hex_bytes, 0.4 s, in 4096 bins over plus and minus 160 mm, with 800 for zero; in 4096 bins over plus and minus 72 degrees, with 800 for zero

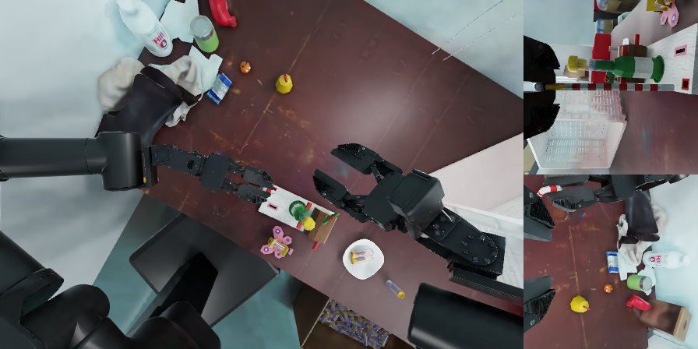R 130 456 -3, -54 70 46, 64 -1 77, 42. L 10 566 -69, 90 25 -35, 35 4 93, 9. Camera 778, 0 100 -5, 100 0 0

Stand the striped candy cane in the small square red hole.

80080080080080080081A8CF7B38C884F75F855FFF
